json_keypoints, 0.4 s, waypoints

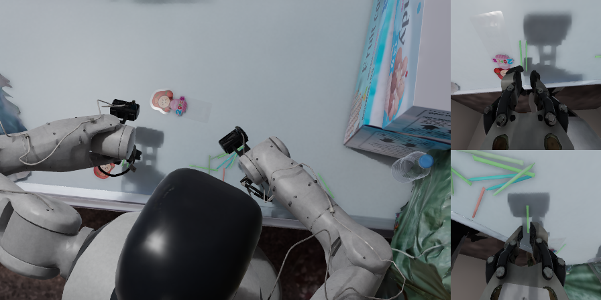R 329 -58 28, 0 0 -100, 88 -47 0, 14. L 224 278 54, 0 0 -100, 22 -98 0, 13. Camera 111 -56 1737, 14 6 -99, 41 -91 0
{"right": {"points": [328.7, -58.0, 148.0, 314.3, -50.0, 27.9, 343.8, -65.9, 28.0]}, "left": {"points": [224.3, 278.0, 173.7, 228.1, 261.8, 53.7, 220.8, 294.5, 53.7]}}

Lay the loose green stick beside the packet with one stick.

{"right": {"points": [331.4, -60.6, 138.3, 316.8, -52.3, 18.2, 346.9, -68.2, 18.3]}, "left": {"points": [224.2, 277.9, 173.7, 228.1, 261.6, 53.7, 220.8, 294.5, 53.7]}}
